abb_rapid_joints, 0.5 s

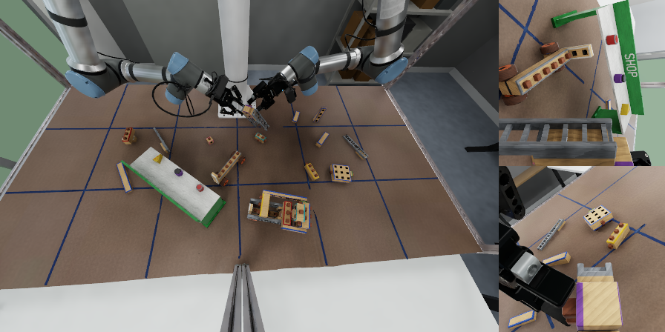R joints 21 -65 111 -39 103 39, 312 25 265, 13 79 -61, 78 -45 -42, 31. L joints -16 -100 -121 -151 -81 -105, 320 71 285, 39 -77 -51, 20 -47 86, 78. Camera 857 1 809, -41 7 -91, 6 100 5
T_ROB_R: MoveAbsJ [20.9,-65.1,111.3,-39.5,102.7,39.3], vmax, fine, tool0;
T_ROB_R: g_MoveTo 31.4;
T_ROB_L: MoveAbsJ [-15.7,-100.3,-120.6,-150.7,-81.1,-105.2], vmax, fine, tool0;
T_ROB_L: g_MoveTo 78.0;

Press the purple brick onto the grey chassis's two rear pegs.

T_ROB_R: g_MoveTo 0.0;
T_ROB_L: MoveAbsJ [-15.9,-101.3,-119.5,-150.8,-81.5,-105.2], vmax, fine, tool0;
T_ROB_L: g_MoveTo 78.3;
